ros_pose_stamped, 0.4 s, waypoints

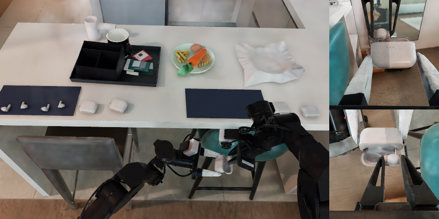R 379 -192 32, 6 40 -91, 99 -14 1, 23. L 370 -156 1, -15 -98 10, -99 15 1, 60. Camera 5 15 751, 61 2 -79, 6 -100 2
right_pose: {position: {x: 0.3785, y: -0.1924, z: 0.0323}, orientation: {x: -0.737, y: -0.643, z: -0.158, w: 0.133}}
right_gripper: {position: 0.0232}
left_pose: {position: {x: 0.3698, y: -0.1560, z: 0.0011}, orientation: {x: 0.442, y: -0.507, z: 0.481, w: 0.562}}
left_gripper: {position: 0.0595}

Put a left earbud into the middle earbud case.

right_pose: {position: {x: 0.3796, y: -0.1798, z: 0.0324}, orientation: {x: -0.742, y: -0.650, z: -0.126, w: 0.104}}
right_gripper: {position: 0.0000}
left_pose: {position: {x: 0.3688, y: -0.1560, z: 0.0047}, orientation: {x: 0.441, y: -0.506, z: 0.485, w: 0.561}}
left_gripper: {position: 0.0190}
